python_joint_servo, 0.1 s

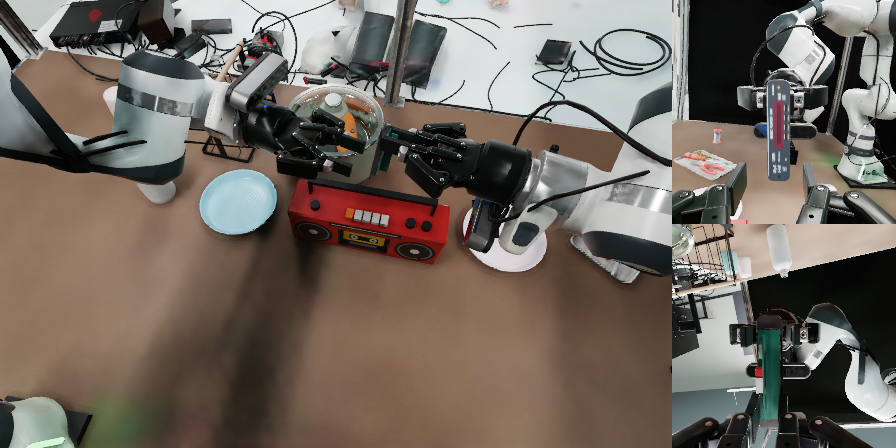R joints 23 7 13 -126 125 124 43, 482 -8 389, 20 98 -1, -97 20 15, 18. L joints -10 21 -16 -114 -93 105 126, 486 47 335, -19 -98 -4, -97 19 16, 51. Camera 138 -7 766, 47 11 -88, 21 -98 -1
right.servo_j([0.407, 0.114, 0.219, -2.202, 2.188, 2.168, 0.755])
right.gripper.move(0.018)
left.servo_j([-0.170, 0.373, -0.287, -1.986, -1.623, 1.828, 2.207])
left.gripper.move(0.051)

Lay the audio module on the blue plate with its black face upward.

right.gripper.move(0.000)
left.servo_j([-0.183, 0.371, -0.293, -1.986, -1.635, 1.847, 2.206])
left.gripper.move(0.050)
